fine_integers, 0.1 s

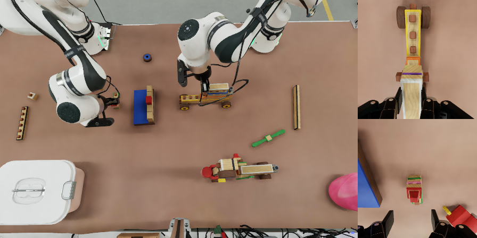R 420 -335 109, -54 -3 -84, 7 -100 -1, 63. L 386 145 173, 0 28 -96, -100 -4 -1, 31. Camera 830 28 933, -35 -2 -94, 0 100 -2
42034,-33536,10948,30069,1102,-8773,6329,38648,14463,17300,-21122,20257,2895,3134

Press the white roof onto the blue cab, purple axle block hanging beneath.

42037,-33544,10952,30064,1103,-8770,6405,38755,14566,16905,-21145,20260,2871,4
